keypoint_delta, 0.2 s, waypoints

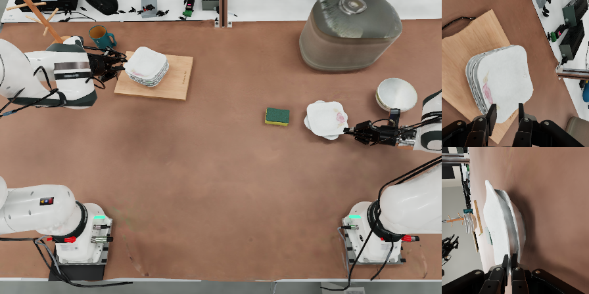R 503 982 445, -85 42 33, 34 90 -27, 7. L -394 839 671, 45 68 58, 47 -73 50, 32. Camera 1032, -1 93 36, 100 1 0

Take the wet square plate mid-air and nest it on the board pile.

R494463506500506491495493496 L538476508543494459529502468
